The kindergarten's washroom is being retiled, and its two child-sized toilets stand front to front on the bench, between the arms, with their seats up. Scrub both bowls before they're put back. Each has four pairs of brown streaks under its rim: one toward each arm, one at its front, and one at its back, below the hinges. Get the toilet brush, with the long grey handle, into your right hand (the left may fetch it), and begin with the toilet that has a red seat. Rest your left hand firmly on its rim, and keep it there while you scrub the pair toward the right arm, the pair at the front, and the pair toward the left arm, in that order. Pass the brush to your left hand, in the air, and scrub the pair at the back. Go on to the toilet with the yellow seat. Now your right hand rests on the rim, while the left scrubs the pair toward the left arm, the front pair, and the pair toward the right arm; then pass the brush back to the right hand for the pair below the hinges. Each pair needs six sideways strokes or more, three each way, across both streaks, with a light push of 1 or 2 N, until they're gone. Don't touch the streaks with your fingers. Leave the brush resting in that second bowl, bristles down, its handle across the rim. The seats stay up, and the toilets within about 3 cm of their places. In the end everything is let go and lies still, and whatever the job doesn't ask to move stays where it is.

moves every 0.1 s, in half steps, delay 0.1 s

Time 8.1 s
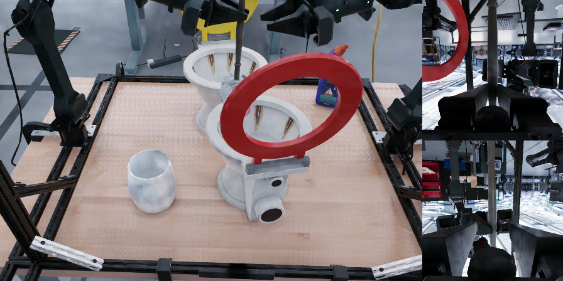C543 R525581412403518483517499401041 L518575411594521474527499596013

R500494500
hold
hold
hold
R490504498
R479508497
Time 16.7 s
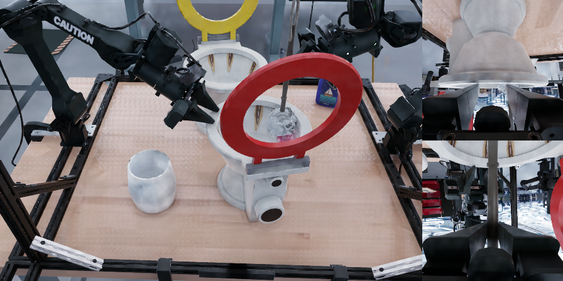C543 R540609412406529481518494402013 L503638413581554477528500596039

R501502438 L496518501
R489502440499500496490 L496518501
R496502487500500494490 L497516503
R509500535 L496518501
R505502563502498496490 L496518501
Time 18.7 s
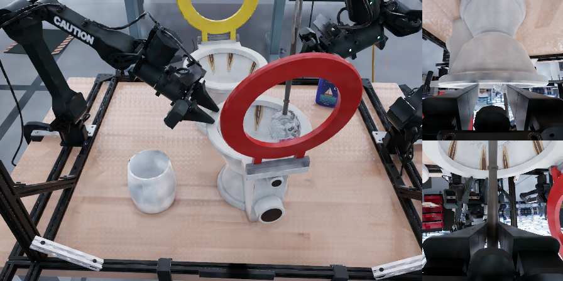C543 R539610415411542482517493402013 L503638413581554477528500596039

R494502508 L496518501
R519502467500498497490 L496518501
R526504442500498494490 L496518501
R515502439 L496518501
R501502438500500494490 L496518501
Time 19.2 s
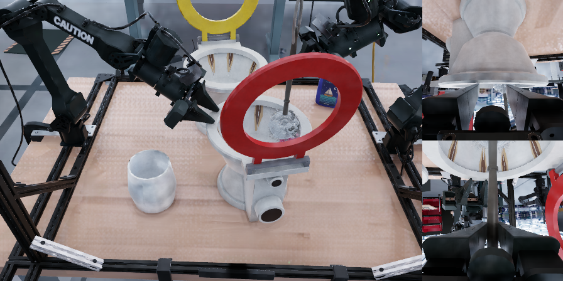C543 R540610408412545481518494402013 L503638413581554477528500596039

R489502440 L496518501
R498502489502500496490 L497518503
R509502535500500494490 L496518501
R505502563 L497516503
R496504565 L496518501
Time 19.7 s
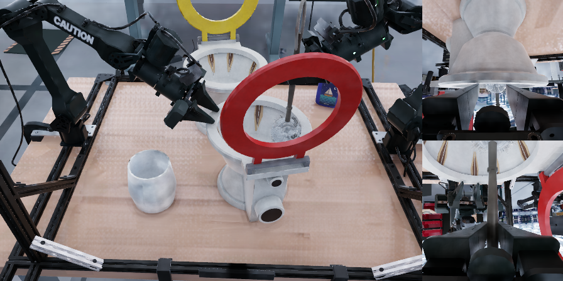C543 R540610409414548482517493402013 L503638413581554477528500596039

R481504560502498496490 L497516503
R473502554 L496518501
R457500509518494500490 L497516503
R449502467537490505490 L496518501
R446504454545486505490 L497516503
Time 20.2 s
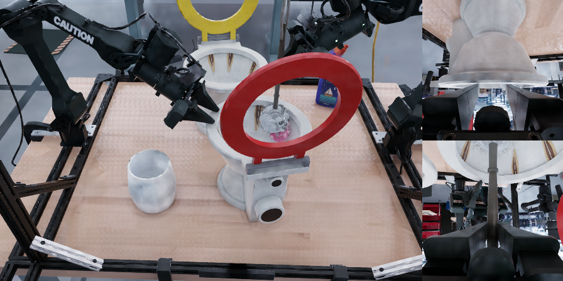C543 R532610415415550484521505402013 L503638413581554477528500596039

R448506463541486504490 L496518501
R462506491524492503490 L497516503
R474502515508498500490 L496518501
R486500518 L497516503
R496500504 L496518501
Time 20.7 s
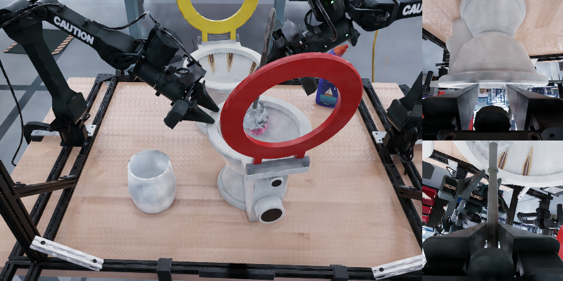C543 R524611413415551487527522406013 L503638413581554477528500596039

L497516503
L496518501
L497516503
L496518501
L497516503
L496518501
R480498499 L497516503
R462498496499502501490 L496518501
R454500485 L497516503
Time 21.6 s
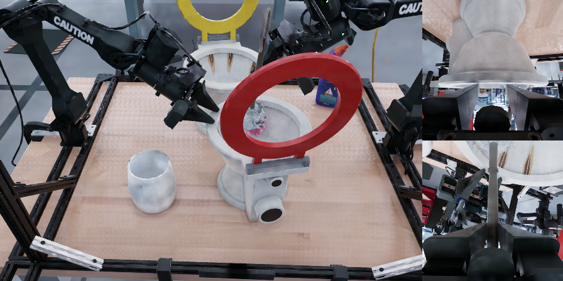C543 R520611412415551488527522406013 L503638413581554477528500596039

R455498473 L496518501
R495498497501504501490 L497516503
R535500525 L496518501
R562504528 L497516503
R568502517 L496518501
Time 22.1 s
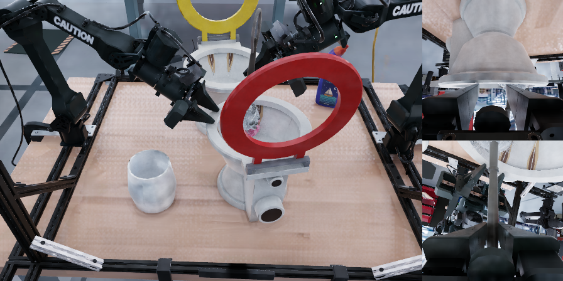C543 R522611413414550489525522406013 L503638413581554477528500596039

R569506500500502500490 L497516503
R566504490 L496518501
R513504499500504500490 L497516503
R461500513 L496518501
R434498508500504500490 L497516503
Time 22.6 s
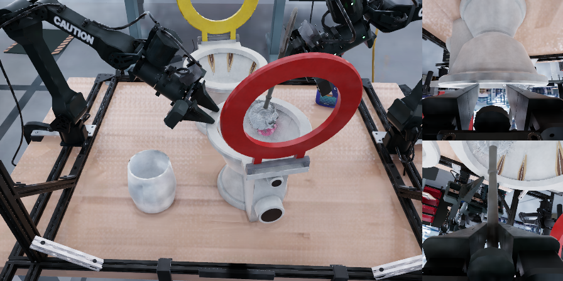C543 R529611413414550491523522405013 L503638413581554477528500596039

R431496495 L496518501
R435498478500502500490 L497516503
R441498470499504501490 L496518501
R489498494 L496516501
R533502525 L496518501
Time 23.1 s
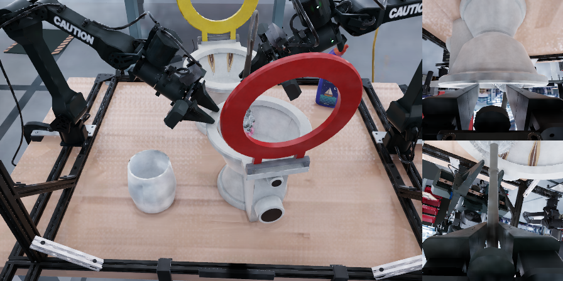C543 R516611410413550493521523405013 L503638413581554477528500596039

R561502529 L497518503
R568504517500502500490 L496518501
R568504501 L496518504
R566504490500504500490 L496518501
R513502499 L496518501
